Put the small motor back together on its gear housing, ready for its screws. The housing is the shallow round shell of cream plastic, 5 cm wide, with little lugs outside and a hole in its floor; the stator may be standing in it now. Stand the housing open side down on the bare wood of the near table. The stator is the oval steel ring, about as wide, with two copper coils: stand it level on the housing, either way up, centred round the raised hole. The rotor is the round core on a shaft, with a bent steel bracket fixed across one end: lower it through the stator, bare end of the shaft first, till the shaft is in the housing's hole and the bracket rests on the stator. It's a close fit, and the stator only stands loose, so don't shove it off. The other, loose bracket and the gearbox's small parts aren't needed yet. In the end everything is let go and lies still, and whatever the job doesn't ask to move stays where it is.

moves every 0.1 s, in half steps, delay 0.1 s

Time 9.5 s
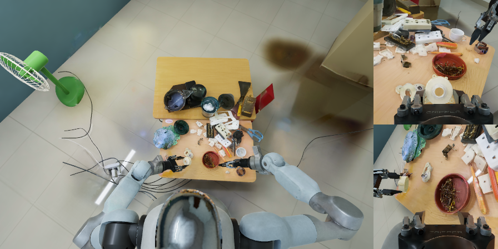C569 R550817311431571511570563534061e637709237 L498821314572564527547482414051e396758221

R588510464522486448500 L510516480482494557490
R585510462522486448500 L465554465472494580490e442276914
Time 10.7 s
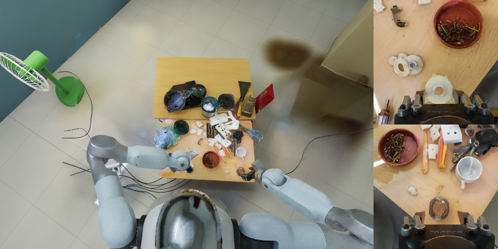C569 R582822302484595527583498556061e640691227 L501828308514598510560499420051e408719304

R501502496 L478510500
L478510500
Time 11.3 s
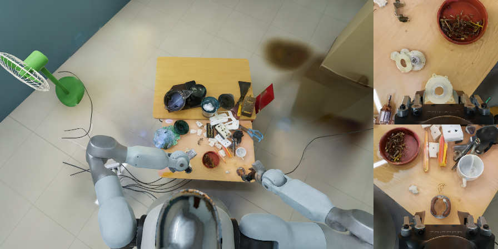C569 R582822301483595527583499555061e640690227 L498829308513599510561500421051e407719304

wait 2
R497518505500506500500
R495538508500510500500
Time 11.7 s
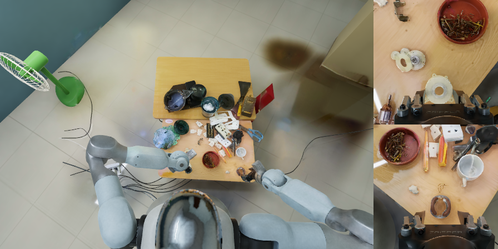C569 R582822301484595527584499554061e640691228 L498830308513599510561500421051e407719304

R490550508499508502500 L497514498e517476518
R493550507 L495528497e523474523
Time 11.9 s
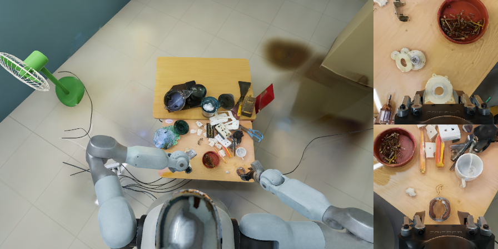C569 R581826303484595528586499552061e639695229 L498830308513599510561500421051e408718304

R495544508 L494530498
R496538507 L497528501
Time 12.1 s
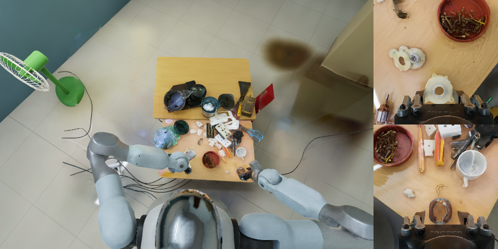C569 R581831304484595528586500551061e639699231 L498833308513599510561500421051e410716306

R496524502498502499474 L501518498e526480519
R497512501498502499474 L501512496e530468524
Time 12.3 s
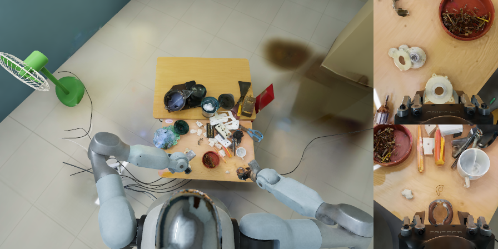C569 R580834304484595528586499550058e639702232 L498835308513599510562500421051e411715307

R497506498500500500481 L499502504
R498504499500498500490
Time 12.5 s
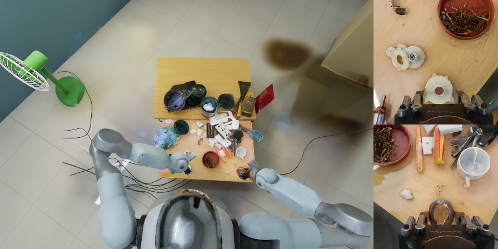C569 R580835305485595528587499550047e638703232 L498836308513599510561500421051e414713309

R499504497500500500489
R501504496498500499489
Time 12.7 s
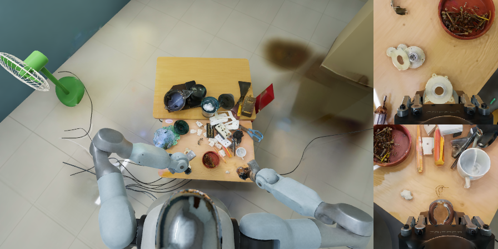C569 R580835305484595528587499550047e638703232 L498836308513599510561500421051e414712310

R501504496
R501504496
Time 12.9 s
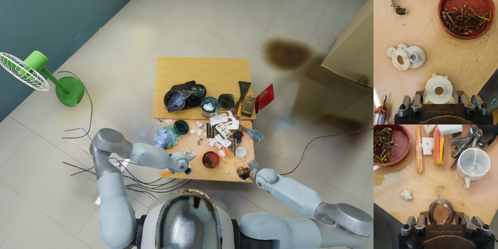C569 R580835305485595528587499550047e638703232 L498836308512599510561500421051e414712310

R501504496
R501504496
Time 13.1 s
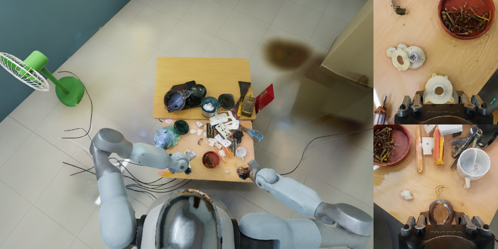C569 R580835305485595528587499550047e638703232 L498836308512599510561500421051e414712310

R501480496 L500500500500500500518
R501456496 L500500500500500500518
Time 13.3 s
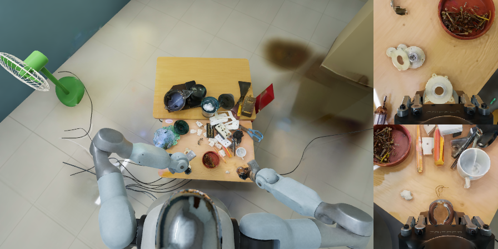C569 R580834304485595527587500550047e639702232 L498836308512599510561500421052e414712310

R467426507503484507490 L500500500500500500514e522470517
R431410514505470510490 L501498498500500500505e529462521
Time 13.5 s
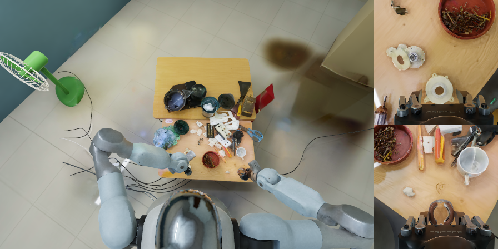C569 R580830303484595526586500552047e639699231 L498836307513599510561500421065e415711310

R396426516506452513490 L495476504
R374448518508440517490 L493458496
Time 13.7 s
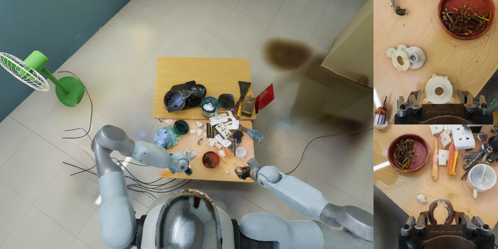C569 R572822304477594524578503563047e639697231 L497836308512599510561501421068e417708312

R368468516506438516490 L466446501510506492480
R375476516507438512490 L436442511520514484480e420420476
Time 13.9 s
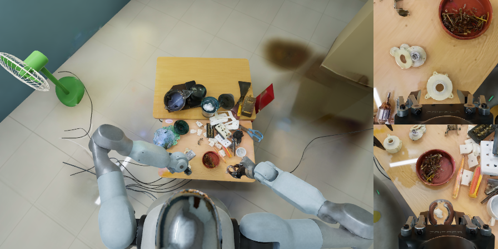C569 R558818304466592519561506579047e639701234 L496831309513598512560502420066e413705311

R378486518506436509490 L397456507524518482486e385420446
R380494515506436506490 L387464512529522478500
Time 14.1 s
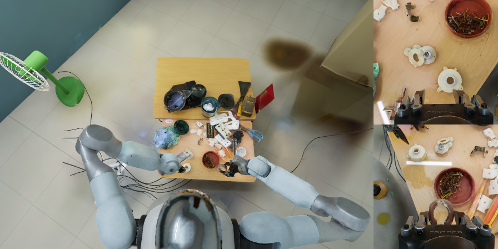C569 R545816305459590512540506591047e637707240 L488826311521596520555506417051e403698307

R382502516506436502490 L384478505526518479500
R385506515507436497490 L397478504522518481500
